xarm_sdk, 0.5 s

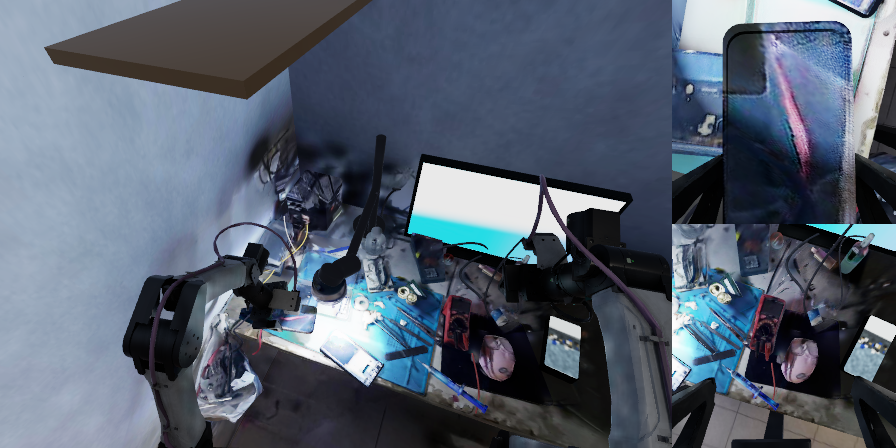R 272 -352 317, 47 0 -88, -1 -100 -1, 90. L 346 185 53, 2 -40 -91, -99 12 -7, 80. Camera -95 20 879, 69 2 -72, 2 -100 -1
right.set_servo_cartesian([271.9, -352.3, 317.2, -179.5, -27.8, -1.0])
right.set_gripper_position(850)
left.set_servo_cartesian([346.1, 184.8, 52.7, -175.4, -23.5, -98.5])
left.set_gripper_position(756)

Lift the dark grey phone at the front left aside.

right.set_servo_cartesian([271.8, -352.3, 317.2, -179.5, -27.8, -1.0])
left.set_servo_cartesian([329.1, 183.2, 31.5, -180.5, -26.6, -99.3])
left.set_gripper_position(564)
